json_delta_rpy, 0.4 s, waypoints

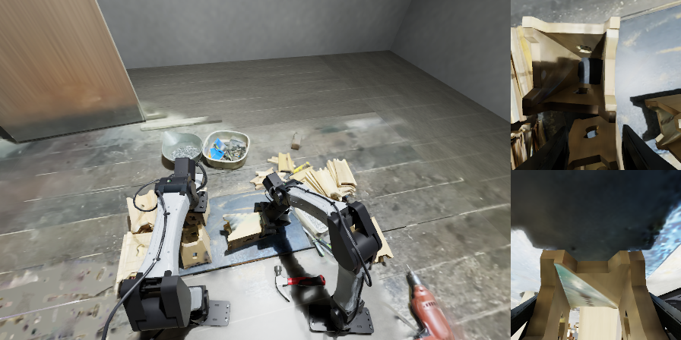R 280 43 91, -12 48 -87, -95 -31 -4, 82. L 284 273 208, 37 9 -92, 6 -100 -8, 47. Camera -121 55 862, 67 1 -75, 4 -100 2

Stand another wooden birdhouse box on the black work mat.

{"right": {"position": {"x": 3.3, "y": 8.3, "z": 29.2}, "rotation": {"roll": 2.8, "pitch": -17.7, "yaw": 16.3}, "grip": 0.42}, "left": {"position": {"x": 41.2, "y": -11.0, "z": -5.8}, "rotation": {"roll": 0.4, "pitch": -1.1, "yaw": -3.4}, "grip": 0.47}}
